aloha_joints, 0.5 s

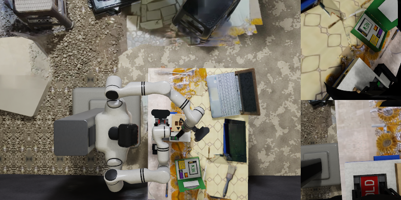R joints 98 94 -127 -83 -88 -97 183, 251 18 93, 1 1 -100, 100 -4 0, 48. L joints -90 -88 134 41 62 84 -169, 354 -44 107, -20 -45 -87, -70 -55 45, 0. Camera 201 215 1998, -1 -3 -100, 100 0 -1
[-1.576, -1.539, 2.332, 0.709, 1.075, 1.472, -2.952, 0.00, 1.709, 1.636, -2.211, -1.443, -1.539, -1.699, 3.196, 0.77]

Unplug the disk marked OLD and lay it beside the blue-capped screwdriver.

[-1.559, -1.540, 2.340, 0.708, 1.077, 1.466, -2.936, 0.00, 1.673, 1.607, -2.212, -1.493, -1.536, -1.701, 3.203, 0.55]
